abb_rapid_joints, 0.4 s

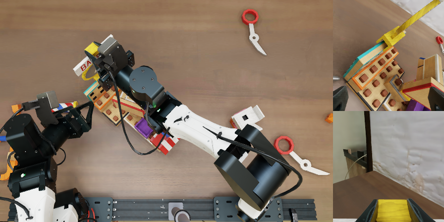R joints 48 106 66 45 -1 1, 377 170 280, 66 75 6, 75 -66 -1, 30. L joints 17 41 24 -17 35 -19, 265 225 170, 81 -36 -46, -4 -82 57, 79. Camera 32 -2 896, 29 -1 -96, 0 -100 1
T_ROB_R: MoveAbsJ [47.6,106.5,65.5,44.6,-1.0,1.0], vmax, fine, tool0;
T_ROB_R: g_MoveTo 29.9;
T_ROB_L: MoveAbsJ [16.7,41.1,23.9,-17.0,35.3,-18.8], vmax, fine, tool0;
T_ROB_L: g_MoveTo 79.1;

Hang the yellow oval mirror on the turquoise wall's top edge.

T_ROB_R: MoveAbsJ [48.3,102.9,71.4,32.7,0.6,-0.8], vmax, fine, tool0;
T_ROB_R: g_MoveTo 13.1;
T_ROB_L: g_MoveTo 79.6;
